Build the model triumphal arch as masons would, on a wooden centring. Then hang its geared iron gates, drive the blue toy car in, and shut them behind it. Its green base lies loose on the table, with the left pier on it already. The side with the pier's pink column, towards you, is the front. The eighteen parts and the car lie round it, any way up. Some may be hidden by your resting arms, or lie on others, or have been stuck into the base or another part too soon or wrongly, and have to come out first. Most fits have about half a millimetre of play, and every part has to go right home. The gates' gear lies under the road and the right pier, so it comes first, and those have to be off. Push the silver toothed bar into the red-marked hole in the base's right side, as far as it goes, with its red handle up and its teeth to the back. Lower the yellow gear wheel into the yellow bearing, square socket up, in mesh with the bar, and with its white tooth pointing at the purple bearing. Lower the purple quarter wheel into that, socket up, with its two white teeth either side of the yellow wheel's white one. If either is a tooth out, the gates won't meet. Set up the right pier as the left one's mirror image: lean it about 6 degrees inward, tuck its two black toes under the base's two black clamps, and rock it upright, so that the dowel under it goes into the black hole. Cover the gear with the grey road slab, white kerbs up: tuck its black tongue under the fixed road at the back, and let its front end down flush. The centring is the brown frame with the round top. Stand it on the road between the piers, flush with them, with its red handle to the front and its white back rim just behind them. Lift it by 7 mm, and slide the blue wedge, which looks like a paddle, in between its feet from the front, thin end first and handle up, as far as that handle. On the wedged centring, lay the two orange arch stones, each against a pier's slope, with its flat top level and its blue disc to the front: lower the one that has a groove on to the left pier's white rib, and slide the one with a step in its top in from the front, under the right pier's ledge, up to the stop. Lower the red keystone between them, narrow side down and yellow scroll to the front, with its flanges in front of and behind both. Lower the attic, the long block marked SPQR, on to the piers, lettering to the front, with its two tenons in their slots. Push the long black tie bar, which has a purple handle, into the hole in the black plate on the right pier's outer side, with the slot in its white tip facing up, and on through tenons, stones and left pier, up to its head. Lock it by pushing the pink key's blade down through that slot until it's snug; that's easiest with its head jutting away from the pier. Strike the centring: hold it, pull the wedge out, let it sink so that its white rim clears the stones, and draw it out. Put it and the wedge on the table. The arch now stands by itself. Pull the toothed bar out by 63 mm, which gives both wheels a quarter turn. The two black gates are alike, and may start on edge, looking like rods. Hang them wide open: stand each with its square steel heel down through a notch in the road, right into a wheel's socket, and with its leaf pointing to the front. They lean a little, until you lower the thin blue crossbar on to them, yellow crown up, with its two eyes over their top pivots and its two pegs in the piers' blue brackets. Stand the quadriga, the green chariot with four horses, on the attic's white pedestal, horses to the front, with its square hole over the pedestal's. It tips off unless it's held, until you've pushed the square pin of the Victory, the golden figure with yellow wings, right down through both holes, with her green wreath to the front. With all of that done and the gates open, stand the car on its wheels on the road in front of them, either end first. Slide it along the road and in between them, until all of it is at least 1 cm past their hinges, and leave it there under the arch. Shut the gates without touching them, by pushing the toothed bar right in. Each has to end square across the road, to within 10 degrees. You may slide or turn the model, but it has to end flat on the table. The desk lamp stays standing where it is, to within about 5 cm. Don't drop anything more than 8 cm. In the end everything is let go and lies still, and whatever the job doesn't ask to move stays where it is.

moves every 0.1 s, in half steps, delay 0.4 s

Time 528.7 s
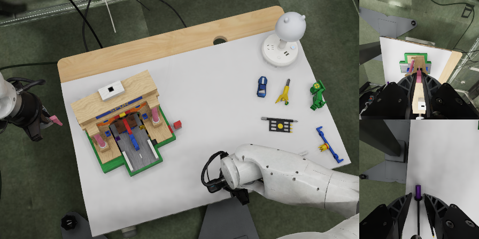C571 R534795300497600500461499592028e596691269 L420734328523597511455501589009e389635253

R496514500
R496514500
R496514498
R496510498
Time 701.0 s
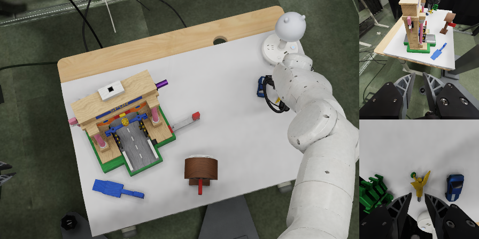C571 R583797378521594526406512530029e564682303 L391754301555578531549500413017e378673211

R496512502
R496512502
R494510499500500500471
R492506499500498500471
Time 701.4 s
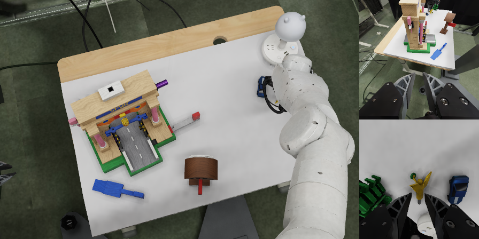C571 R583799378521594526406512530029e561687301 L391754301555578531549500413017e378673211

R494502499500500502484e504494502
R494502499500500502486
R494502499500500502486
R496502500500500500486
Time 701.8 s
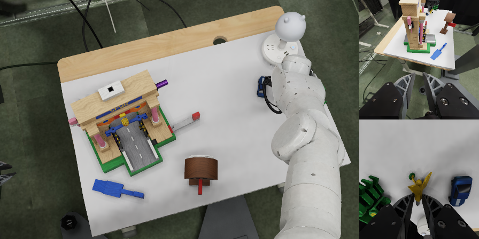C571 R584800379521594526406513530015e559690300 L391754301555578531549500413017e378673211

R496502500
R496502500e506494503
R496502498e506494503
R496502498e506492503
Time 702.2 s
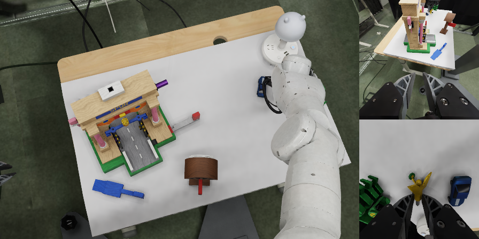C571 R583800379521594526405512530015e559690300 L391754301555578531549500413017e378673211

R496502498
R496502498
hold
hold
hold
